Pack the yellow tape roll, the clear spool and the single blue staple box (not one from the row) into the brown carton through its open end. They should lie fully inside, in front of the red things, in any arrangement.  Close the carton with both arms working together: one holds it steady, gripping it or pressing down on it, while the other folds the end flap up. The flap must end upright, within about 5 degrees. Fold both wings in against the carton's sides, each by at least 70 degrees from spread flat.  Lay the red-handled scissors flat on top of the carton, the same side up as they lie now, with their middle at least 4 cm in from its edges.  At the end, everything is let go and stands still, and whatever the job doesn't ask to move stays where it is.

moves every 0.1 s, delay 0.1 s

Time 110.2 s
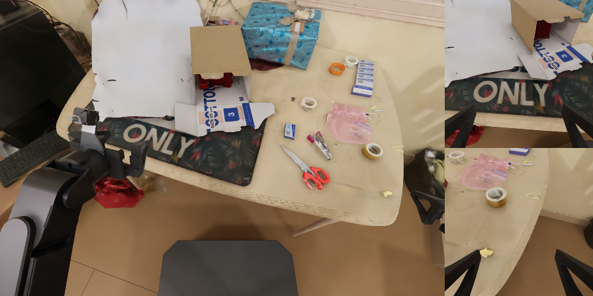C561 R630618288501557582600499499087e611571176 L447593312522550584597500475099e419595200

B520506502
B520506502
B520506502
B520506502
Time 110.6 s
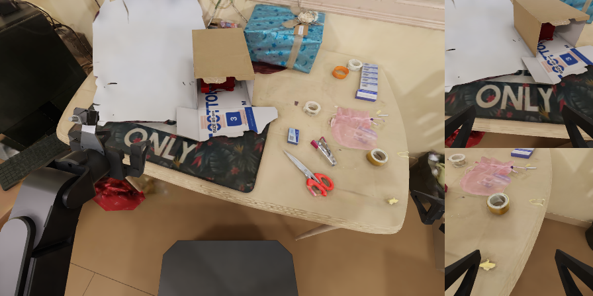C561 R633621285502557582600499499087e613574174 L450597311522550584597500474099e421598199

B520506503
B520506503
B520506502
B520506502
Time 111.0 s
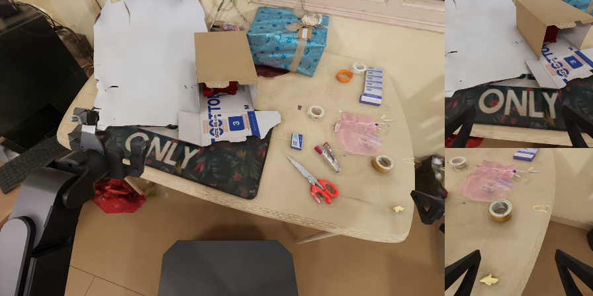C560 R631621288501557582600499500087e612574176 L447596312521550584597500475099e420598199

B520506502
B520506502
B520506503
B520506503
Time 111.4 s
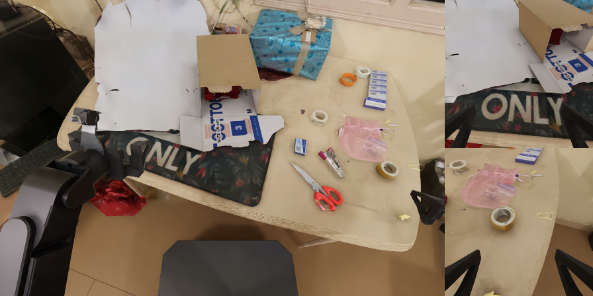C561 R631622288500557582600499500087e613575176 L448597312521550584597500476099e421599199

B520506502
B520506502
B520506503
B520507503
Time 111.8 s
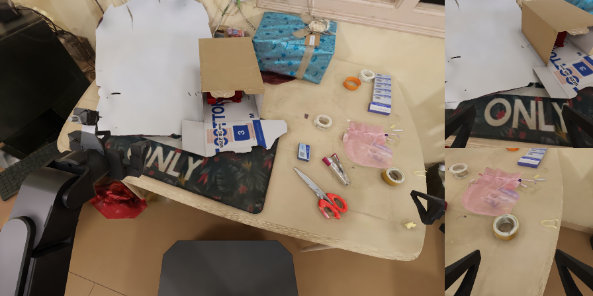C560 R633619286500557582600499500087e614572174 L449595309521550584597500476099e422596196

B520507502
B520507502
B520506502
B520506503
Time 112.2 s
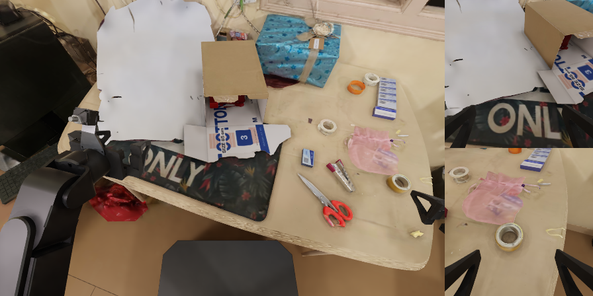C560 R631620288501557582600499499087e611573176 L448595313522550584597500475099e420597201

B520506503
B515505502
B510503501
B505502500
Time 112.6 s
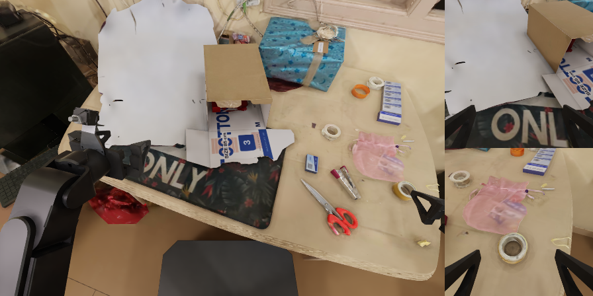C560 R630622288500557582600499501087e612575176 L447597310521550584597500476099e420599197

hold
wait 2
R498505503
R497510506
R494519508
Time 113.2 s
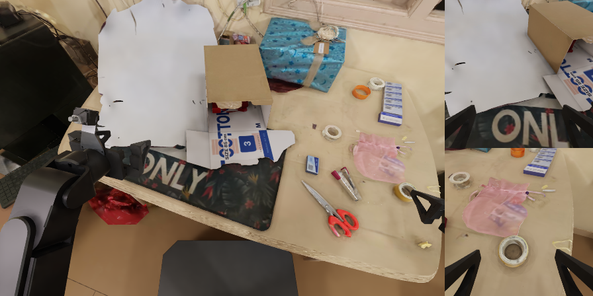C560 R628624292501557582600499500087e609577180 L445599316522550584597500475099e417600203

R494525508
R496526507
R497525505
R498523502499501503500
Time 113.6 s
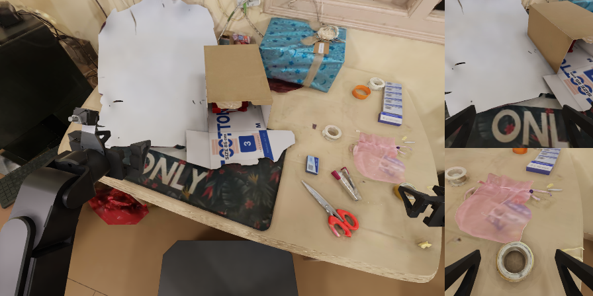C560 R628630296501556583600497501087e609580185 L445599316522550584597500475099e417600203

R497522501499501503500
R497515499
R496509498
R495506497
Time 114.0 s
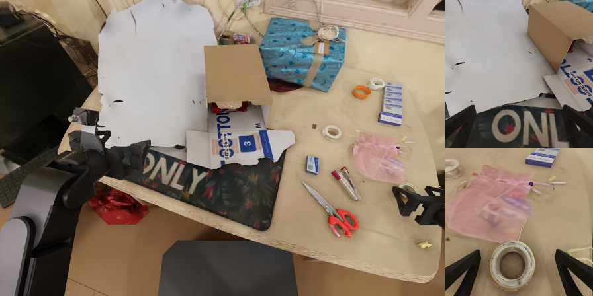C560 R628635298501556583600499500087e609582187 L445599316522550584597500475099e417600203

R495506497
R495505498
R497504498
hold
